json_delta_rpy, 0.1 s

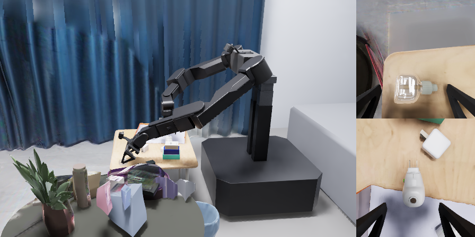R 430 -20 74, -2 17 -98, 100 5 -1, 74. L 681 200 37, 64 -4 -76, -8 -100 -2, 96. Camera 575 1781 824, -10 -93 -34, -99 11 0

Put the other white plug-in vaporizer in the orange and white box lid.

{"right": {"position": {"x": -0.3, "y": 1.2, "z": -5.7}, "rotation": {"roll": 0.1, "pitch": -0.1, "yaw": 0.3}, "grip": 0.76}, "left": {"position": {"x": -1.8, "y": -0.9, "z": 8.6}, "rotation": {"roll": -0.2, "pitch": 0.1, "yaw": -0.5}}}
